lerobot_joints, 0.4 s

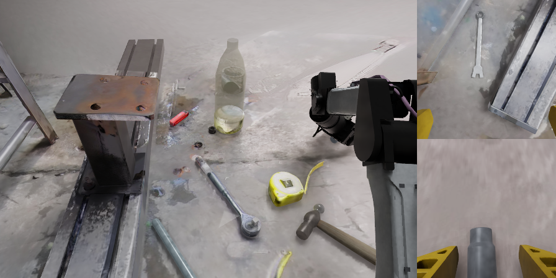R joints -37 142 107 -23 39 42, 396 -657 29, -4 -76 -65, -100 3 3, 50. L joints 12 77 98 -84 6 11, 273 271 312, 47 -1 -88, 0 -100 0, 94. Camera 65 29 559, 64 -41 -65, -54 -84 0
{"right_j1.pos": -37.0, "right_j2.pos": 141.6, "right_j3.pos": 107.3, "right_j4.pos": -22.8, "right_j5.pos": 39.4, "right_j6.pos": 41.7, "right_grip.pos": 53, "left_j1.pos": 12.1, "left_j2.pos": 77.0, "left_j3.pos": 98.2, "left_j4.pos": -84.1, "left_j5.pos": 6.0, "left_j6.pos": 10.9, "left_grip.pos": 100}

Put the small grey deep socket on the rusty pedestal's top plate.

{"right_j1.pos": -37.1, "right_j2.pos": 142.8, "right_j3.pos": 105.7, "right_j4.pos": -18.6, "right_j5.pos": 37.7, "right_j6.pos": 40.7, "right_grip.pos": 53, "left_j1.pos": 12.1, "left_j2.pos": 77.0, "left_j3.pos": 98.2, "left_j4.pos": -84.1, "left_j5.pos": 6.0, "left_j6.pos": 10.9, "left_grip.pos": 100}
